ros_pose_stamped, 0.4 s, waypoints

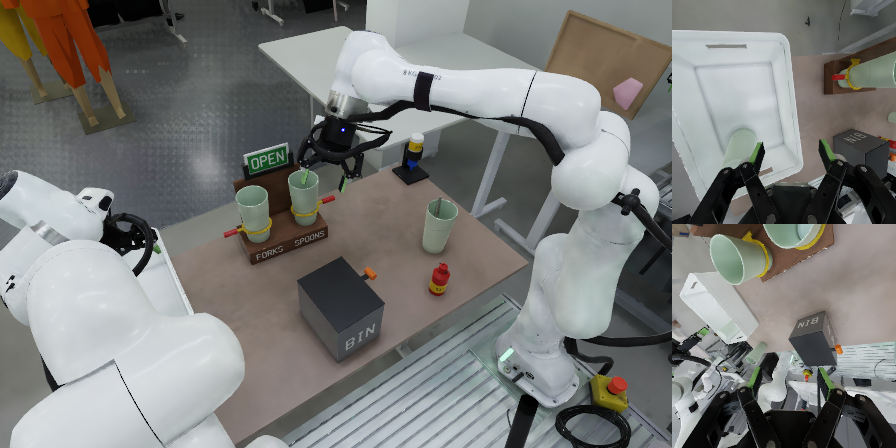R 453 -33 346, -20 46 -87, -44 -83 -34, 83. L 567 388 229, 12 -38 -92, -7 -93 37, 83. Camera -182 337 982, 59 -38 -72, -54 -84 1
right_pose: {position: {x: 0.4527, y: -0.0328, z: 0.3463}, orientation: {x: -0.945, y: 0.201, z: 0.151, w: 0.210}}
right_gripper: {position: 0.0834}
left_pose: {position: {x: 0.5668, y: 0.3876, z: 0.2291}, orientation: {x: 0.979, y: -0.023, z: 0.063, w: 0.192}}
left_gripper: {position: 0.0833}

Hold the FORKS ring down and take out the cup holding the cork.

right_pose: {position: {x: 0.4668, y: -0.0078, z: 0.3300}, orientation: {x: -0.973, y: 0.163, z: 0.011, w: 0.166}}
left_pose: {position: {x: 0.5944, y: 0.3531, z: 0.2189}, orientation: {x: 0.955, y: -0.132, z: 0.086, w: 0.253}}
left_gripper: {position: 0.0831}
